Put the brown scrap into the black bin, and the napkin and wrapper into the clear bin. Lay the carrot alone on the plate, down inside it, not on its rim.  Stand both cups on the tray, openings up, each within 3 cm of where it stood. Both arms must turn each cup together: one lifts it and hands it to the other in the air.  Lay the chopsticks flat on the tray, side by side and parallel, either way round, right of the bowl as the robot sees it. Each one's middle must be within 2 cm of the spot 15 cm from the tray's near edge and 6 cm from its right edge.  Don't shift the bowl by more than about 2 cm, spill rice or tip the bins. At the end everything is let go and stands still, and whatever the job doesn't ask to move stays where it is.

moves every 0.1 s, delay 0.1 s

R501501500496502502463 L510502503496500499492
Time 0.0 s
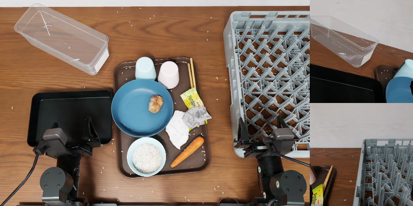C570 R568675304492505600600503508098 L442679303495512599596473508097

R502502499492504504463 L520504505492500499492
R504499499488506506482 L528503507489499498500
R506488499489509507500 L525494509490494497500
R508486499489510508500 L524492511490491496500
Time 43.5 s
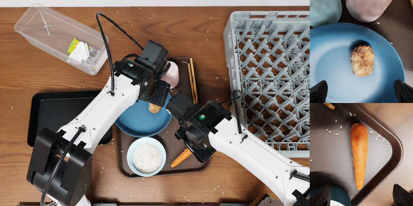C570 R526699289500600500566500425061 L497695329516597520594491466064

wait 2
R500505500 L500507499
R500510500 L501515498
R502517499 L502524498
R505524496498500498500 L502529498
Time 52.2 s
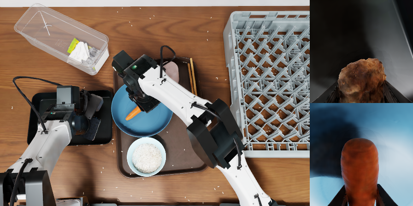C570 R489717327499600502566502425026 L446717310509597524594500465036

R502506495 L502500501
R502502498 L502499501
L502499501
hold
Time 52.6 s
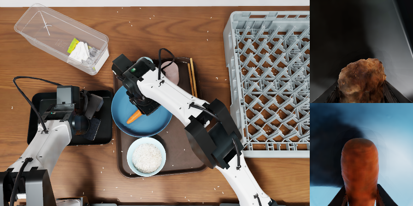C570 R490719325501600500566500425026 L446717310509597523594500465036

R500499501500500500520 L501499501500499499540
R500499501500500500520 L500499501500499499540
R500499501500500500516 L500499501500499500538
L500499501500499500508
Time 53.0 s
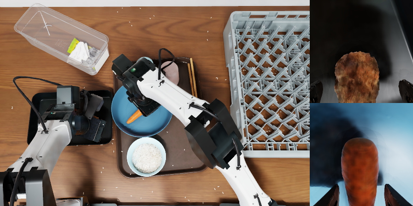C570 R490719325501600500566500425044 L447717310510597523594499465080

hold
hold
hold
hold
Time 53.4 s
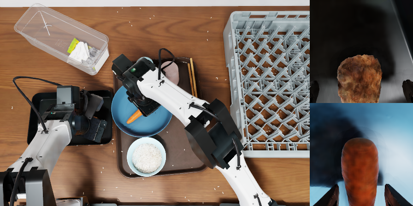C570 R490719325501600500566500425044 L447717310510597523594499465081

R497492504501497500500 L499489501501502499500
R495484506501493500500 L498480501503504498500
R498474506502487501500 L502466506507507497500
R502468505503482501500 L506453512511509496500
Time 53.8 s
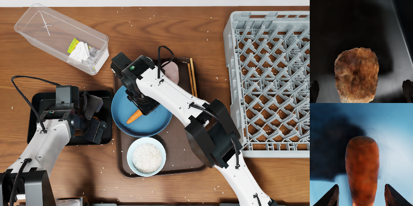C570 R489715326501600500569499428044 L447715308512597520593496464081

R513468501502479501500 L516453522512511496500
R519464502504478502500 L522460528512511495500
R519463501504481503500 L522472525510510496500
R527464501505482503500 L527480524508510496500
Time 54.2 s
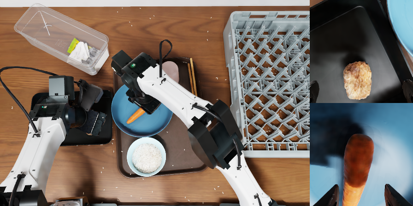C570 R493711325503600499582497442044 L451702315517594530590497457081

R532471499504481503500 L529485527507511496500
R532476498504481502500 L528487529507510496500
R532479498504481502500 L529487530507510495500
R533480498504480502500 L530486531507510495500
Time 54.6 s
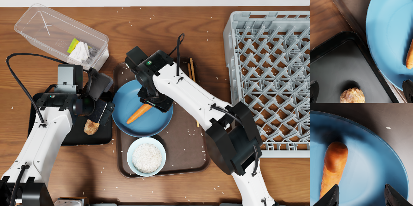C570 R503707323502600500590498456044 L459699324524591534586497449081

R532482498503481502500 L530487530507509495500
R532482499504480502500 L530486531507509495500
R532483498504479502500 L531486531507510495500
R531484497504480501500 L530487530507509495500
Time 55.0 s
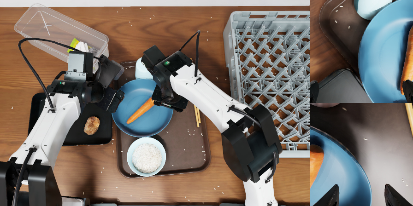C570 R513705322502600501596499471044 L467696334531588538581497442081

R531484498504479502500 L531487530507510495500
R531485498504480502500 L530487529507510496500
R529485498504481502500 L528487527507509496500
R520486498504485502500 L521490518506508497500
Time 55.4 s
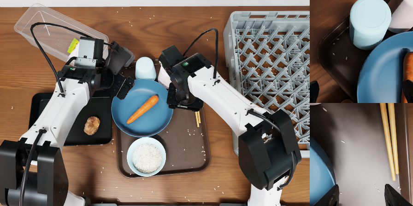C570 R523704322501600502599499487044 L475693344537584540577497436081

R516487498503486502500 L518491515505507497500
R515488498503488502500 L517492514505507498500
R516488498503489502500 L518491514505507498500
R514488498504491502500 L517492512505507498500
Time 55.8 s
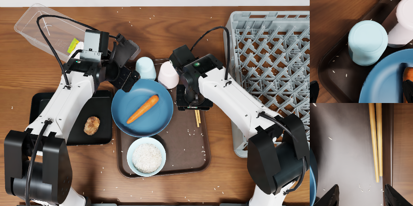C570 R527704321501600502600499498044 L479692348541582541574497433081

R511488499504492502500 L514492510504506498500
R510488499503493502500 L513493509504506499500
R510488499503493502500 L512493508504506499500
R510489498503494502500 L512494508504506499500
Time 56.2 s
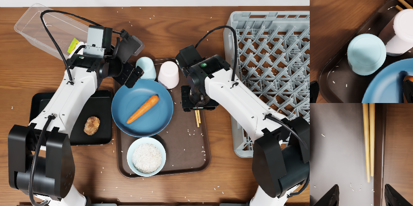C570 R530703321500600503600499504044 L482691351543580542572497431081

R510489498503494502500 L512494508504505499500
R507489499503495502500 L511495506503505499500
R505489500503496502500 L509495504503504499500
R503489499503497503500 L507495503503504499500
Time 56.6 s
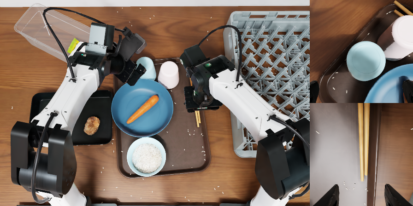C570 R532703321500600503600499508044 L483690353544579542571497430081

R503489499503498503500 L506496502503504500500
R503489499503499503500 L506496502502504500500
R502490499503499503500 L506496502502503500500
R501491500503499502500 L505497502502503500500
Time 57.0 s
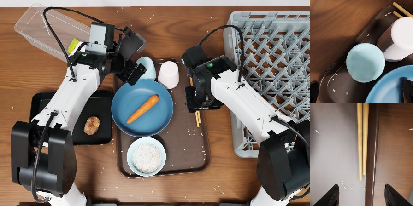C570 R533701321499600505600500509044 L484690353545579542570498429081

R499496499 L503499500
hold
hold
hold
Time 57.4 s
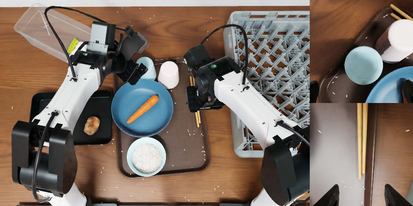C570 R533700321499600506599501510044 L485689353546578542569499427081

hold
hold
R500508499500500500481 L501502501
R501516498500500500481 L502505501
R502525497499500500491 L503508501
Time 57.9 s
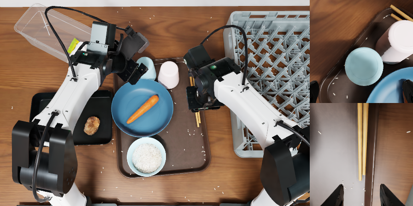C570 R533702321498600507599501510026 L485689354546578543569499427081

R502529497 L503511500
R501532498 L503515500
R502535497497500499500 L502518499
R502536497496500499500 L502520497497498501500
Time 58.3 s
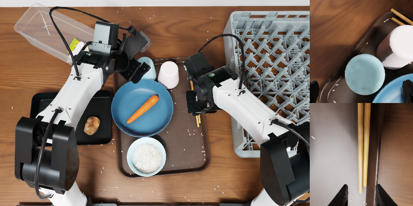C570 R532709322497599511599502510026 L487691356547577544568501426081

R503536495494500498500 L501521496496498501500
R502531495494500498500 L500523495495498501500
R501526496495500498500 L498525495495497501500
R499521496496500499500 L498526496495497501500
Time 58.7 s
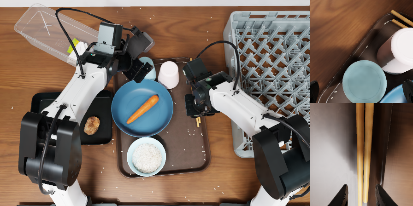C570 R533717322497600509599502510026 L489694357548576544567502426081

R497520496496500499500 L499526495495497501500
R495517495496500498500 L499525495495497501500
R494516494495500498500 L498524495495497502500
R495514495496501499500 L497522495495496502500
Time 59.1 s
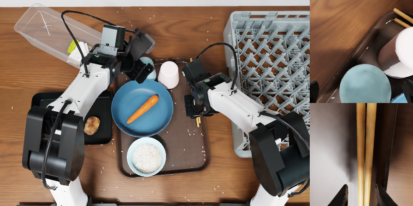C570 R532719322497600509599502510026 L491698358548576544567501425081

R493513496496501499500 L497521495495496502500
R492511496496501499500 L497520496495496502500
R490511496496501499500 L496521496495496502500
R491510497497501499500 L495518496496496502500
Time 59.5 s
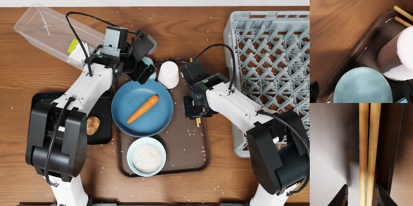C570 R531720321498600508599501510026 L492701359548576543566500425081

R493508498 L494514496497496502500
R494508499 L494512495497496502500
R495508500 L493513494496496502500
R495508499 L493513493496496502500
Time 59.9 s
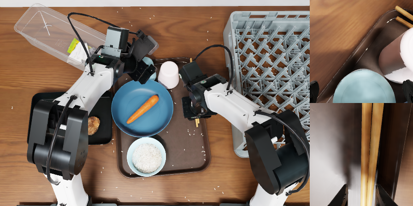C570 R531720321498600508599501510026 L492701360549576544567500425081

R495508499 L493513493496497502500
R496506500 L494510495497497502500
R497503501 L496506497498498502500
R498503500 L497503498
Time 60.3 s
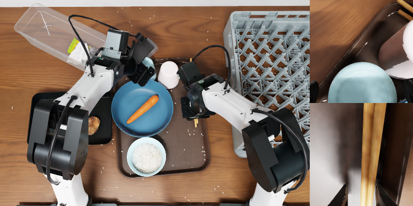C570 R530721321498600507600501509026 L491704358546578543569499427081

R499503499 L498502499
R500503498 L499501499
R500503498
R500503498
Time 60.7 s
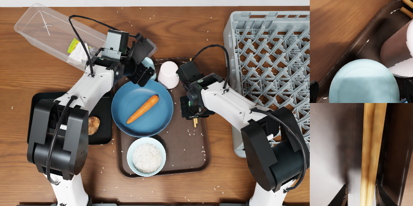C570 R530721321498600507600501509026 L490704358545578542569499428081

R500503498
R500503498
R500503498
R500503498
R500503498
R500503498499499500475 L501500500500500500460
R500503498499499500475 L500499500500500499460
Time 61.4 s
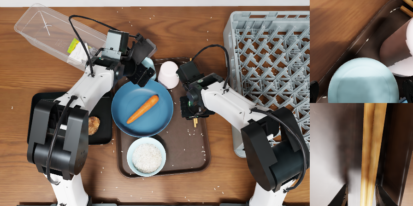C570 R528721321497600506599503510011 L490704358545579542569499428061

R505503498499500498491 L500500500500500500460
R505503498499500498491 L501500500500500500460
R505503498499500498491 L500500500500500500460
R505503499 L500499501
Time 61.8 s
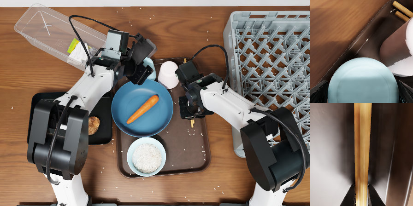C570 R528721321497600506599503510010 L490704358545579542569499428061

R505503498 L500499501
R505503499
R505503499
R505503499
R504503499
R505503498
R505503499
R505503498
R505503498
R505503499
R505503499
R505503499
R503499501
R501495504
R500483499
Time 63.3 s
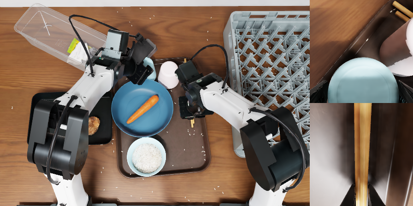C570 R528721321497600505600502510010 L490704358545579542569499428061

R500470492
R501471479
R500472472505501502491
R500476477506501503491
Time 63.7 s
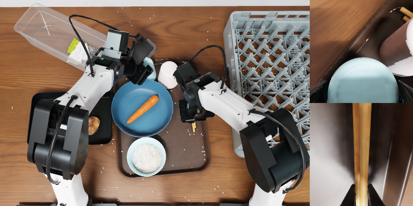C570 R529719313501600500599499511010 L490704358545579542569499428061

R501480474505502503491
R501483470505502503491
R500483477505502503491
R495483478506502503491
